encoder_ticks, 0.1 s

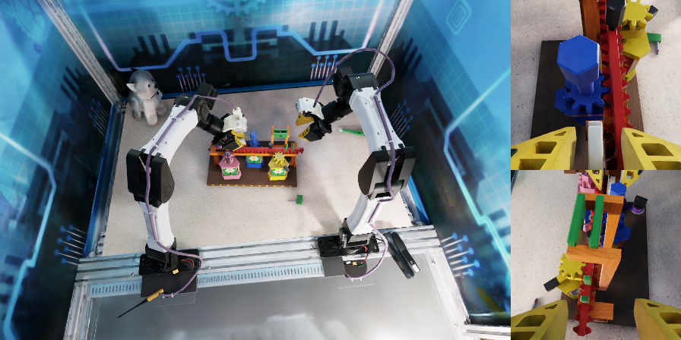R joints 2 102 103 -87 -48 -87, 326 -167 259, 1 75 -66, 100 1 3, 42. L joints -23 115 105 -67 44 69, 349 30 190, -12 -70 -70, -99 15 2, 28. Camera -185 9 982, 46 -2 -89, -9 -100 -2
2073,3208,3215,1058,1499,1062,42,1787,3355,3244,1290,2550,2837,28

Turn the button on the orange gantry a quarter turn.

2073,3208,3215,1058,1499,1062,42,1787,3355,3244,1290,2550,2837,25
